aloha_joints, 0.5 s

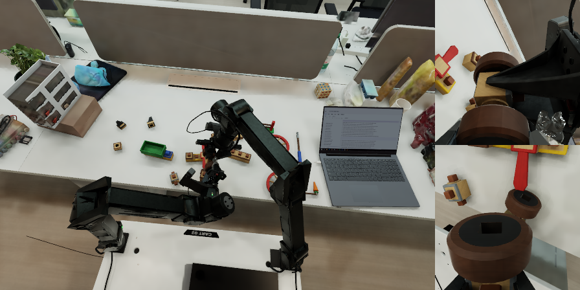R joints 37 119 118 -83 -23 24, 292 -1 153, -19 36 -91, 19 -90 -40, 31. L joints -76 98 56 -3 -73 -106, 250 -8 154, 97 3 -23, 22 -45 87, 51. Camera -101 -41 888, 52 3 -85, 9 -100 2
[-1.319, 1.704, 0.973, -0.053, -1.266, -1.849, 0.57, 0.643, 2.078, 2.056, -1.452, -0.399, 0.425, 0.35]

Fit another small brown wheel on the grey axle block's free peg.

[-1.308, 1.704, 0.963, -0.023, -1.258, -1.825, 0.11, 0.643, 2.078, 2.056, -1.452, -0.397, 0.425, 0.00]
